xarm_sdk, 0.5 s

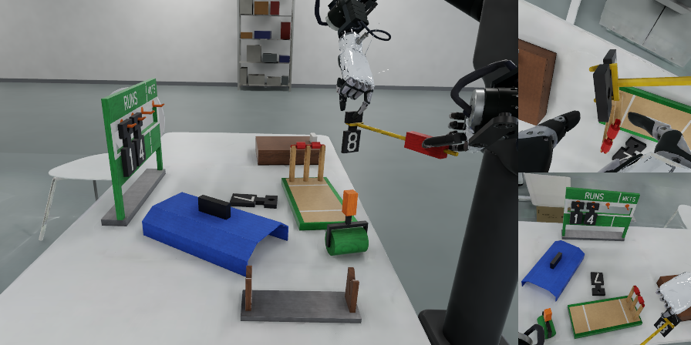R 306 -127 183, 17 -7 -98, -47 87 -15, 45, tips 0 96 197, -1 170 206, -11 117 143, -31 122 144, -48 130 145. L 166 46 153, 56 -63 -54, -82 -54 -22, 21, tips 26 107 197, 28 159 206, 31 119 145, 49 121 142, 66 128 140. Camera 427 808 370, 10 -93 -36, -99 -11 1
right.set_servo_cartesian([306.2, -126.9, 183.4, -171.5, 6.8, -150.7])
right.set_gripper_position(403)
right.move_thumb(-0.3, 96.3, 197.0)
right.move_index(-1.1, 170.2, 206.3)
right.move_middle(-11.0, 117.1, 143.3)
right.move_ring(-30.6, 122.0, 144.5)
right.move_little(-47.9, 129.6, 144.6)
left.set_servo_cartesian([166.1, 46.1, 152.9, -157.8, -54.5, -75.1])
left.set_gripper_position(185)
left.move_thumb(26.4, 106.5, 196.9)
left.move_index(28.1, 158.7, 205.7)
left.move_middle(31.2, 118.9, 145.5)
left.move_ring(49.5, 121.0, 142.0)
left.move_little(66.2, 128.2, 139.8)

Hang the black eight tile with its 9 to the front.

right.set_servo_cartesian([304.9, -126.7, 168.3, -171.7, 6.6, -150.6])
right.set_gripper_position(0)
right.move_thumb(-0.6, 111.0, 195.2)
right.move_index(-1.8, 154.3, 202.2)
right.move_ring(-30.5, 122.0, 144.3)
left.set_servo_cartesian([166.8, 45.7, 153.5, -157.4, -54.6, -75.4])
left.set_gripper_position(0)
left.move_thumb(26.3, 105.7, 197.1)
left.move_little(66.2, 128.2, 139.7)
